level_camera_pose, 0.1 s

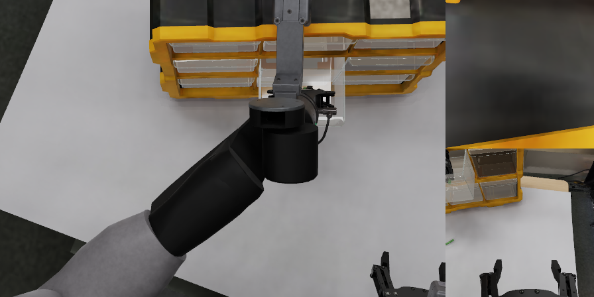R 256 955 -2, 15 60 79, 98 1 -19, 70. L 116 963 241, 21 89 40, 98 -20 -6, 4. Camera 1127, 0 99 17, 100 0 0
R564739249515560579598501481070 L529741310521589540598480494004

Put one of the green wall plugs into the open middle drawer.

L528743312517590539599484494000
